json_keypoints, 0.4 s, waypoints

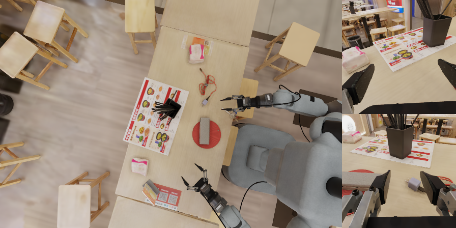R 403 -257 124, 91 28 -31, 30 -95 0, 50. L 505 138 138, 82 -49 -29, -52 -86 -1, 95. Camera 649 -46 1142, 2 -8 -100, -97 -26 0
{"right": {"points": [294.0, -290.7, 160.4, 392.7, -223.3, 123.8, 413.4, -289.9, 123.7]}, "left": {"points": [406.5, 197.1, 172.9, 475.3, 89.1, 137.1, 534.6, 187.3, 138.4]}}

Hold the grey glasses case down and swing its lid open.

{"right": {"points": [284.4, -234.1, 132.3, 386.9, -183.8, 93.4, 395.2, -206.7, 93.2]}, "left": {"points": [401.3, 174.6, 143.5, 440.6, 55.5, 104.6, 518.4, 128.5, 106.0]}}
